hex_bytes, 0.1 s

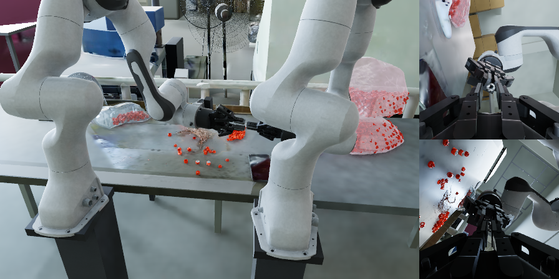R 150 515 984, -93 0 37, -21 -82 -53, 6. L 107 517 1001, 93 0 -37, -7 -98 -16, 21. Camera 666, 0 50 87, 100 0 0

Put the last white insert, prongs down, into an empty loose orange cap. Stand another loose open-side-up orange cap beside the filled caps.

800800800800800800FEF800800800800800800BFC
